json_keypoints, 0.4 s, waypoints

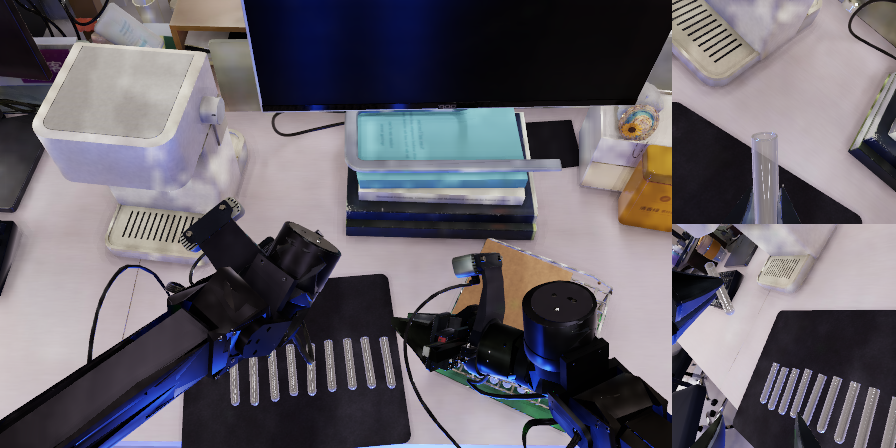R 315 -51 179, 46 81 -37, 45 -57 -69, 32. L 392 129 181, 72 22 -66, 54 -78 32, 10. Camera 3 -1 866, 54 4 -84, 2 -100 -4
{"right": {"points": [259.4, -148.3, 223.4, 303.2, -36.7, 197.2, 326.5, -66.1, 161.6]}, "left": {"points": [306.0, 102.0, 260.4, 400.0, 117.1, 185.9, 383.8, 140.7, 176.3]}}

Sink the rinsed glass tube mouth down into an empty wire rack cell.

{"right": {"points": [249.6, -89.7, 199.9, 315.3, 14.1, 201.8, 331.7, -9.0, 156.9]}, "left": {"points": [313.7, 77.3, 279.2, 379.5, 95.1, 179.7, 360.9, 111.7, 173.6]}}
